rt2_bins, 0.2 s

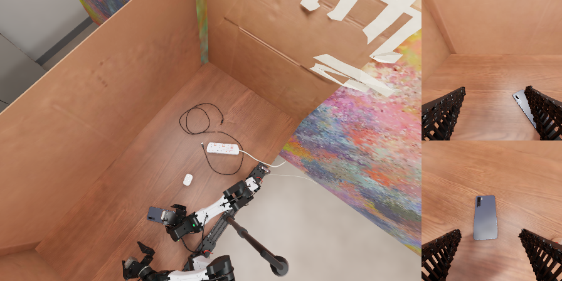R 258 182 111, 64 28 -71, 41 -91 1, 96. L 283 395 221, 93 -2 -36, -1 -100 2, 97. Camera 137 -11 1314, 17 -23 -96, -79 -61 1

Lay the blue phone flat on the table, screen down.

1 128 128 128 128 128 128 1 128 128 128 128 128 128 1
